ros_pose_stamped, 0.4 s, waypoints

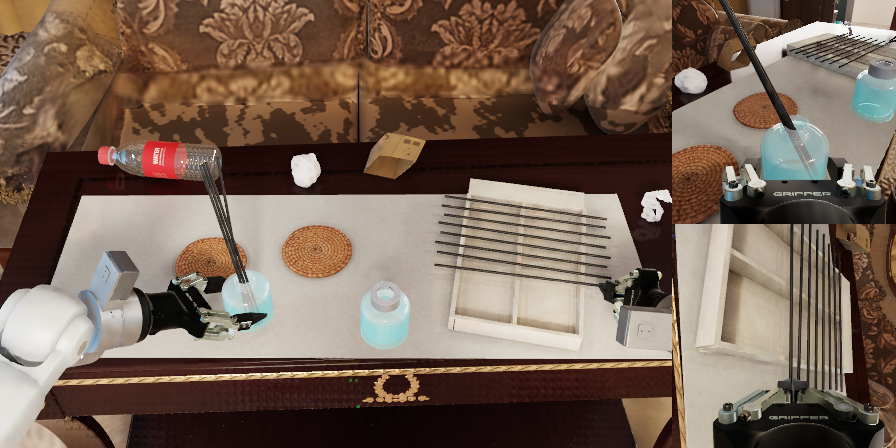R 687 -356 42, 78 14 -61, 63 -10 77, 2. L 673 143 34, 51 -70 -50, -81 -58 0, 68. Camera 8 -3 886, 69 2 -72, 1 -100 -2
right_pose: {position: {x: 0.6867, y: -0.3564, z: 0.0420}, orientation: {x: 0.644, y: 0.626, z: 0.365, w: 0.245}}
right_gripper: {position: 0.0024}
left_pose: {position: {x: 0.6731, y: 0.1435, z: 0.0342}, orientation: {x: 0.770, y: -0.395, z: 0.447, w: 0.227}}
left_gripper: {position: 0.0680}

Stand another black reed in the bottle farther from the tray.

right_pose: {position: {x: 0.7026, y: -0.3427, z: 0.1255}, orientation: {x: 0.552, y: 0.683, z: 0.372, w: 0.300}}
right_gripper: {position: 0.0000}
left_pose: {position: {x: 0.6731, y: 0.1435, z: 0.0342}, orientation: {x: 0.770, y: -0.395, z: 0.446, w: 0.227}}
left_gripper: {position: 0.0578}
